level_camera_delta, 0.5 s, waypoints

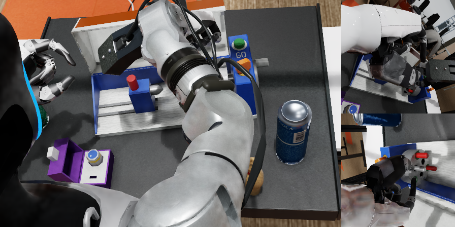R -49 635 542, 25 96 -16, -3 18 98, 20, tips 11 86 182, 0 122 181, -11 83 117, -28 85 117, -46 87 119. L -234 506 453, 99 17 -1, -8 40 -91, 15, tips 6 -88 181, -4 -120 178, -16 -83 118, -33 -83 117, -51 -87 118. Camera 740, -13 81 57, 99 16 0

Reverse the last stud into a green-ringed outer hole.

R498510502500498499498m500500500 L471480504501499492506t500500500i500500500r500500500
